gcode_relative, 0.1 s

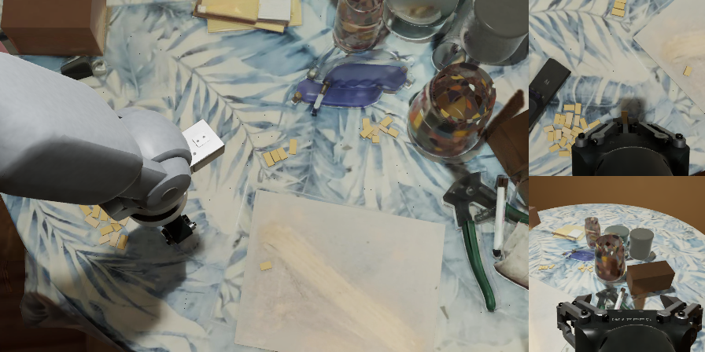R 306 -330 186, 80 23 -56, 28 -96 1, 102. L 356 158 47, -1 0 -100, -78 -62 0, 9. Camera 136 31 1041, 29 0 -96, 1 -100 0

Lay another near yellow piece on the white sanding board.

T2 G91 G1 X-1.4 Y-13.3 Z0.0 A0.1 B-0.1 C-2.8 S0.0
